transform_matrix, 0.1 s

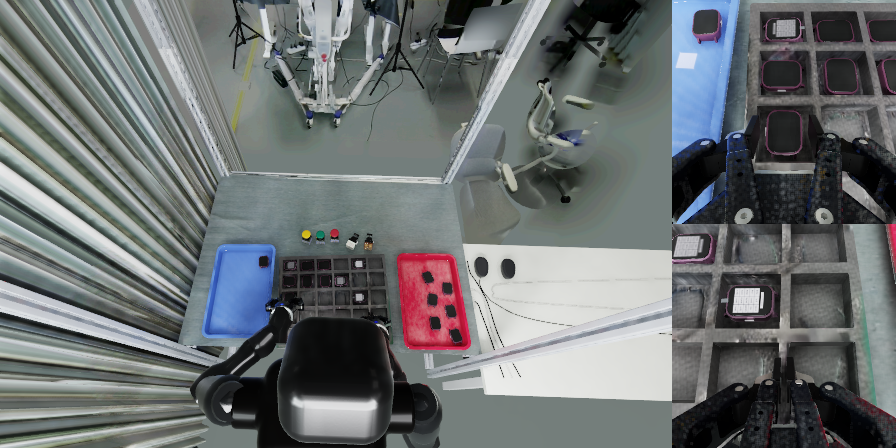R 294 -153 41, 57 4 -82, 6 -100 0, 7. L 347 167 62, 63 4 -78, 6 -100 1, 49. Camera 11 -18 1283, 48 1 -88, 4 -100 1
right matrix: 0.818 0.060 0.572 0.294 0.047 -0.998 0.037 -0.153 0.574 -0.004 -0.819 0.041; gripper: 0.007
left matrix: 0.775 0.063 0.629 0.347 0.052 -0.998 0.035 0.167 0.630 0.006 -0.777 0.062; gripper: 0.049

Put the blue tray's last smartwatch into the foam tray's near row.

right gripper: 0.000
left matrix: 0.784 0.091 0.615 0.390 0.073 -0.996 0.053 0.209 0.617 0.003 -0.787 0.075; gripper: 0.056
